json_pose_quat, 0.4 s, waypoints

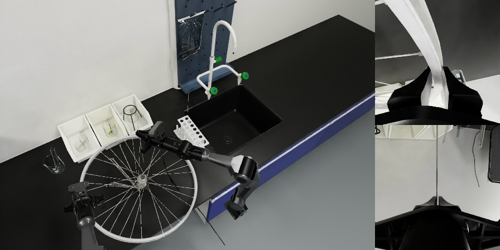R 413 -39 357, 85 53 -2, -52 84 13, 3. L 377 304 133, 61 7 -79, 13 97 19, 14. Camera -236 142 1235, 51 -34 -79, -56 -83 0
{"right": {"position": [0.413, -0.039, 0.357], "rotation": [0.658, -0.153, 0.699, 0.234], "gripper": 0.003}, "left": {"position": [0.377, 0.304, 0.133], "rotation": [0.316, 0.091, 0.942, 0.069], "gripper": 0.014}}

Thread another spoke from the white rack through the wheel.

{"right": {"position": [0.405, -0.005, 0.344], "rotation": [0.644, -0.168, 0.699, 0.260], "gripper": 0.000}, "left": {"gripper": 0.009}}
